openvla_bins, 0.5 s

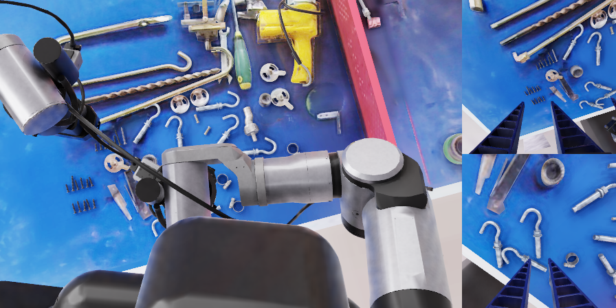R -71 85 1107, -9 10 99, 48 -87 13, 27. L -273 -38 1009, 0 15 99, 99 17 -3, 40. Camera 1162, 0 -15 -99

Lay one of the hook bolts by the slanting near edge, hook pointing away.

123 132 157 128 128 127 67 128 128 128 128 128 128 99
